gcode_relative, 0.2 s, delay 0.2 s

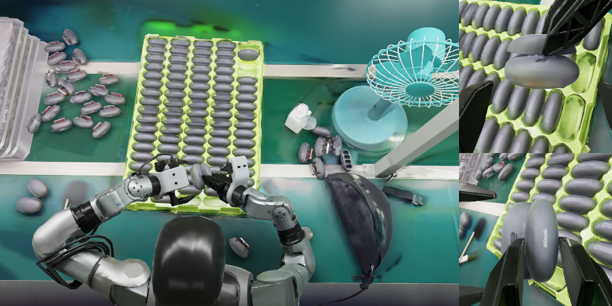R 280 9 133, 51 72 -47, 35 -67 -65, 26. L 265 61 152, 35 -67 -66, -94 -29 -20, 81. Camera 13 -45 1083, 33 0 -94, 5 -100 1

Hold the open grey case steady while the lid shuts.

T1 G91 G1 X0.0 Y0.0 Z0.0 A0.0 B0.0 C0.0 S0.0
T2 G91 G1 X3.5 Y-5.9 Z-6.2 A0.0 B0.0 C0.0 S81.8
